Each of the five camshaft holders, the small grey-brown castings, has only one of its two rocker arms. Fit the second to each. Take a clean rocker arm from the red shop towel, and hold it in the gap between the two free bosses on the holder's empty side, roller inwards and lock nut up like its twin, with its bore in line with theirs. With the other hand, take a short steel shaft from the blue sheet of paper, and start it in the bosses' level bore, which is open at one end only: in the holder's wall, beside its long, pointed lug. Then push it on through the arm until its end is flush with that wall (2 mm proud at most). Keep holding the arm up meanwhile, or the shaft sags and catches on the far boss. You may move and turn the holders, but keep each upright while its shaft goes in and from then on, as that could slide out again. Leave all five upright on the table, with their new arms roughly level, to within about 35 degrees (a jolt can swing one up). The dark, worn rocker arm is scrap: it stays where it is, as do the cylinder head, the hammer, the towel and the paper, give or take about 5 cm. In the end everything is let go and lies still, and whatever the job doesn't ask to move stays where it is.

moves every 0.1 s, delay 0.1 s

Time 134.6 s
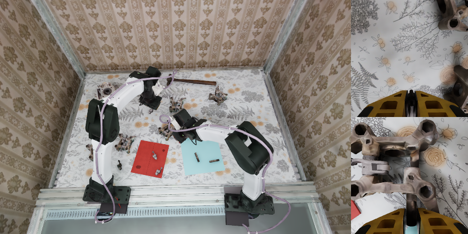C558 R494728365462586534570503571018 L466714395510598515587499451006

R503500502
R503499501
R504498500
R505493498
R507489495
R507483497502501500500 L505500497500502500494
R507477498504502502500 L509500495501505500494
R510474497514508509500 L520500489501511500495
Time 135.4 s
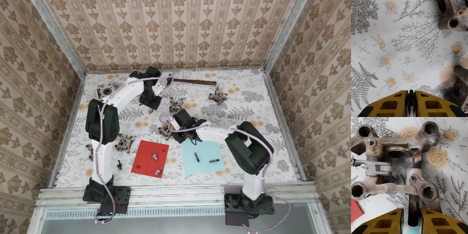C558 R494726365461584537572502570014 L467714395510598515586499450006

R512475496524514516500 L531501482501517500495
R515481493532520521500 L539502478501521500495
R508479495538522526500 L541503476501521500495
R501478501539522528500 L537506477501517500495
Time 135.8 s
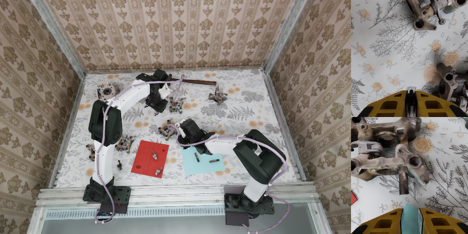C558 R501729359460572557580497560014 L477714389511598513577500436006

R498474509538521529500 L532509480501513499495
R496477514533519526500 L526513483501508499495
R498482511527516521500 L521516485500505499495
R499481508521512516500 L517516487
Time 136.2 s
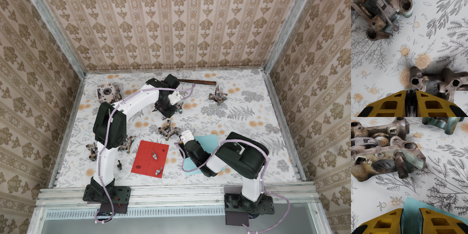C558 R502732358460547579588497547014 L486715383513598512569500428006

R500483505515509512500 L514514490
R501483503510506509500 L510513492
R502487500507504506500 L507512494
R503491499504503503500 L504510497
